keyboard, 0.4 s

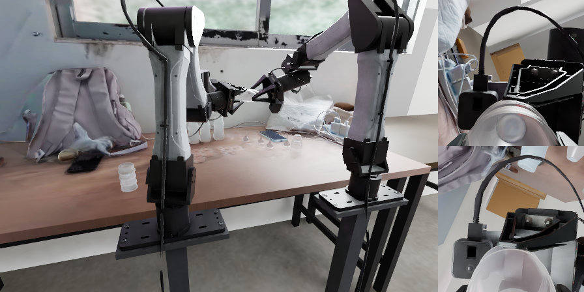R 122 92 781, -94 33 -5, 20 43 -88, 43. L 78 94 771, 80 -9 59, 14 -94 -32, 43. Camera 324, 0 34 94, 100 0 0

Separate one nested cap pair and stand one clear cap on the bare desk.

R> d31 f20 w3 i8 q7 l6 x11 L> a59 s24 q1 x11
